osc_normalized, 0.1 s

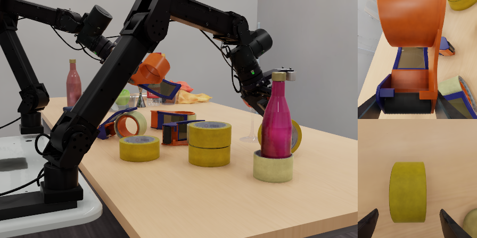R 535 -208 105, 46 -12 -88, -24 -97 1, 77. L 285 105 203, 72 -35 -60, -69 -36 -63, 60. Camera -103 -1048 288, 41 89 -18, 91 -42 0

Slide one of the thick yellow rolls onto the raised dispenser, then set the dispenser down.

[0.004, -0.001, -0.008, 0.000, 0.000, 0.000, -0.73, 0.000, 0.000, 0.000, 0.000, 0.000, 0.000, 0.57]
